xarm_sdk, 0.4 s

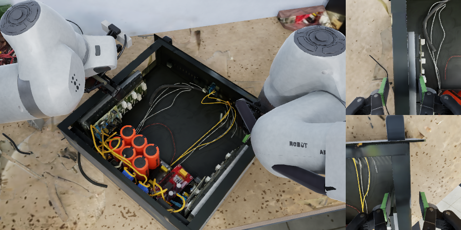R 457 -217 104, 0 0 -100, -78 -62 0, 54. L 671 97 104, 21 -26 -94, -77 -64 1, 53. Camera 204 30 771, 48 -9 -87, -19 -98 0
right.set_servo_cartesian([457.2, -217.2, 104.4, -180.0, 0.2, -51.4])
right.set_gripper_position(520)
left.set_servo_cartesian([671.1, 97.4, 104.2, 179.6, -19.7, -50.2])
left.set_gripper_position(515)

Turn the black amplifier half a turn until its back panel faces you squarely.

right.set_servo_cartesian([457.3, -217.3, 104.4, -180.0, 0.2, -51.2])
right.set_gripper_position(524)
left.set_servo_cartesian([670.2, 98.0, 106.3, 179.9, -19.7, -50.4])
left.set_gripper_position(521)
